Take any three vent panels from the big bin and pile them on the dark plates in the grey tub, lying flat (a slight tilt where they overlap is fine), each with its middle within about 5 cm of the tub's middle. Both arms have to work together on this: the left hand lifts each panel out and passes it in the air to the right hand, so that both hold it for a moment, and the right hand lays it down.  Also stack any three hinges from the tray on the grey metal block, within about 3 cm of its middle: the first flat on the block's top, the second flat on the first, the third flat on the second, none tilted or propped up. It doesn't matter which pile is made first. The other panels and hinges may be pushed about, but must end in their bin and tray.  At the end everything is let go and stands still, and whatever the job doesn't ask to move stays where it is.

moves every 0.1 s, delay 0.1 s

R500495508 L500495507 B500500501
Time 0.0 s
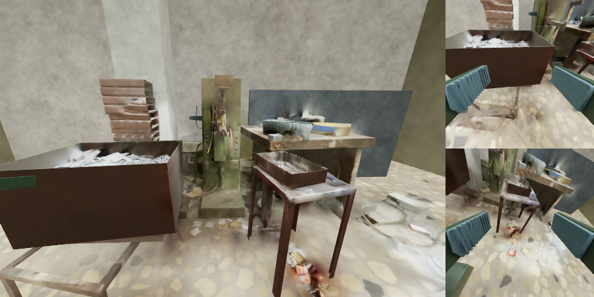C516 R620547285503538593595469510086e689561213 L382544325500536593600497501085e316565274 E500515

R500490516 L500488515
R500484525 L500481525
R500480533 L501476533
R501483528 L501480528
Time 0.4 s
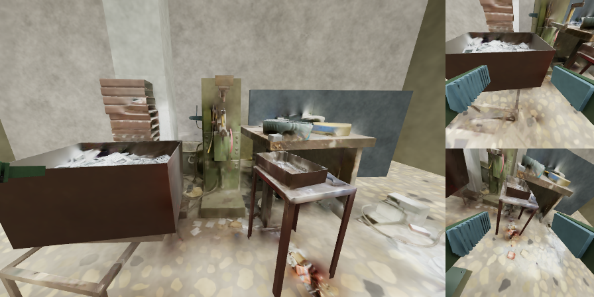C516 R620542292502537593595469510086e688557210 L381539333499536593600498502085e318564278 E500515

R501488521 L501485520
R500495511 L501491510
R500500504 L500496503
L500498500
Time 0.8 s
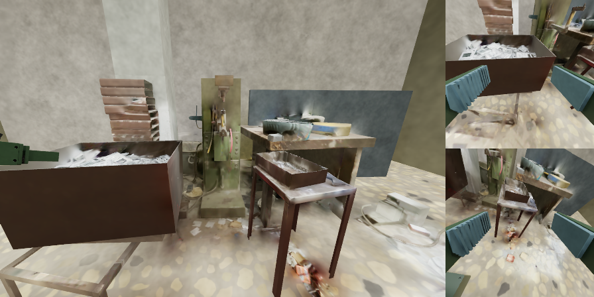C516 R620537299503537593595469510086e686550208 L382535340500536593600497502085e320562283 E500515

hold
L500498500
L500498500
hold
R500493500e500493500 L500492500e500493500
R500486500e500486500 L500485500e500486500
R500484500e501482500 L500482500e500483500
R500484500e502480500 L500483500e499483500
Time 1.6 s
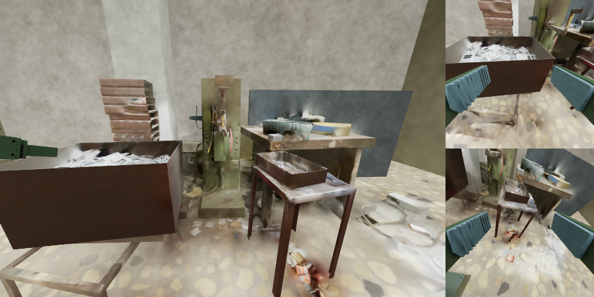C516 R620534300502538593595469510086e686547208 L382531340500536593600497501085e320559282 E500515

R500482500e502478500 L500482500e499481500
R500481500e501479500 L500481500e499481500
R500481500e501480500 L500481500e500481500
R500483500e501481500 L500482500e500483500
